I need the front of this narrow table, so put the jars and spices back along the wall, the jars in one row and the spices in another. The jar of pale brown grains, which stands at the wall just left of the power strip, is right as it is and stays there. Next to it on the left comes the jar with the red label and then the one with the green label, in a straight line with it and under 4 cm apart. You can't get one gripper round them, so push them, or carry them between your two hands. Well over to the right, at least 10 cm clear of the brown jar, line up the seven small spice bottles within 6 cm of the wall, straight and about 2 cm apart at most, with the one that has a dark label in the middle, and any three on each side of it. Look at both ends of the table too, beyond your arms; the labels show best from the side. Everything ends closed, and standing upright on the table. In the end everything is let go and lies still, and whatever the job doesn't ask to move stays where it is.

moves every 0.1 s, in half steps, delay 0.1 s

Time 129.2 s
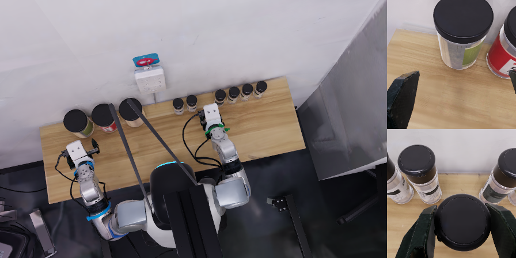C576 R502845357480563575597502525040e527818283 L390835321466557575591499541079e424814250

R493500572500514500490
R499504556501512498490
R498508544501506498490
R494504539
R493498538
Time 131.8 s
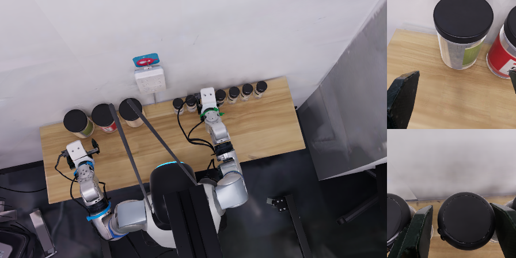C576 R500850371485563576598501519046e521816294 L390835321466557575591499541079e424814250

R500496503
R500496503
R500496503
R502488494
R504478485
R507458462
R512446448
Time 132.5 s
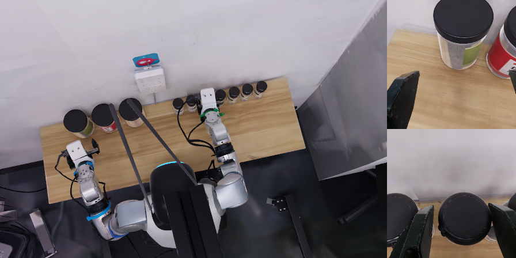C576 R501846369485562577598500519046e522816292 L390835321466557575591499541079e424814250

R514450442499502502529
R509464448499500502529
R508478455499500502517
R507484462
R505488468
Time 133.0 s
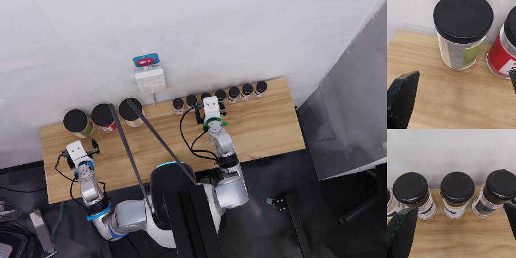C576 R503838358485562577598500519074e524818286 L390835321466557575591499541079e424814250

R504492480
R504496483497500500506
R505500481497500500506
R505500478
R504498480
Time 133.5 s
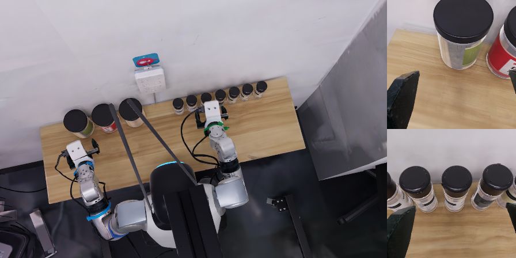C576 R504836354485561577598501519079e524819283 L390835321466557575591499541079e424814250

R504496480
R505500484
R504502488
R503506493
R503506493
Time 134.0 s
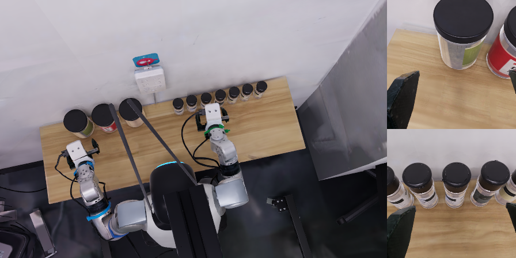C576 R504835353484561577598501519079e524819281 L390835321466557575591499541079e424814250

R502506494
R502506494
R501506496
R501504496
hold
hold
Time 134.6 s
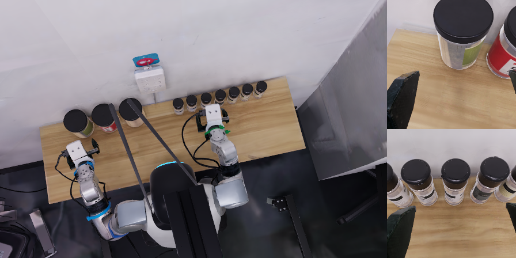C576 R504836352485562577598501519079e524819281 L390835321466557575591499541079e424814250

hold
hold
hold
hold
hold
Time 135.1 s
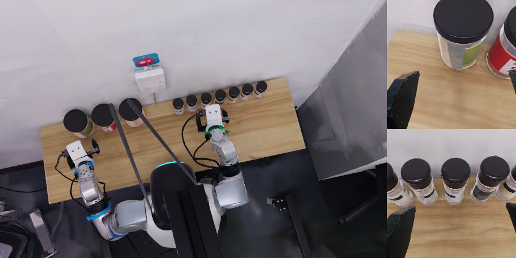C576 R504836352485562577598501519079e524819281 L390835321466557575591499541079e424814250

hold
hold
hold
hold
hold
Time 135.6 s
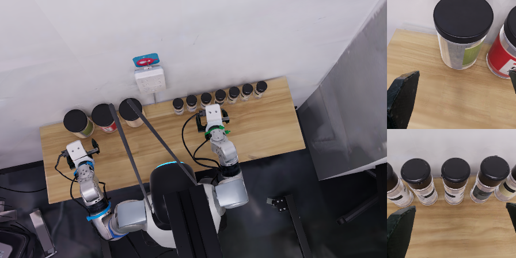C576 R504836352485562577598501519079e524819281 L390835321466557575591499541079e424814250

hold
hold
hold
hold
hold
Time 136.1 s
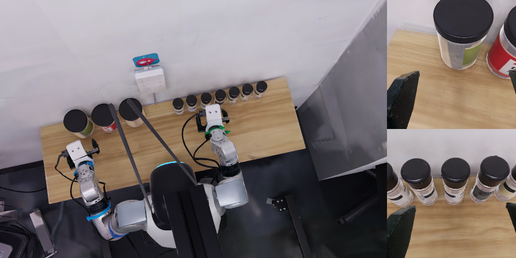C576 R504836352485562577598501519079e524819281 L390835321466557575591499541079e424814250

done
